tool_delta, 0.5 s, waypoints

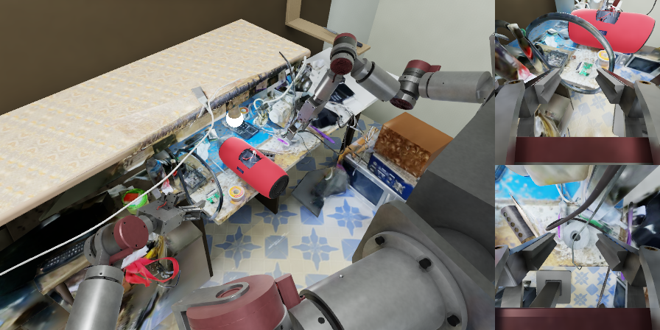R 179 787 890, -23 94 25, 71 -1 70, 63. L -163 759 564, 35 56 75, 90 1 -43, 57. Camera 845, 0 73 68, 100 0 0

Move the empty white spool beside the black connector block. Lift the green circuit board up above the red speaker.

R500500500500500500499 L481505559490509505499
